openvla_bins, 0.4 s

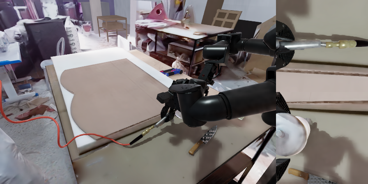R 298 90 926, -39 88 25, 67 46 -57, 91. L 161 158 937, -23 81 53, -57 -56 60, 21. Camera 716, 0 -85 -53

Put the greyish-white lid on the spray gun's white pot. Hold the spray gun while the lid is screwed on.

126 130 129 102 175 144 210 129 127 128 129 128 128 0
